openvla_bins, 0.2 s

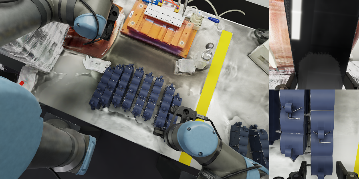R 132 181 670, -1 23 97, 96 29 -6, 53. L -217 -278 715, -48 7 87, -27 94 -23, 79. Camera 756, 0 -23 -97

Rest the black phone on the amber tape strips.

128 129 131 128 128 128 152 129 128 142 128 132 127 115
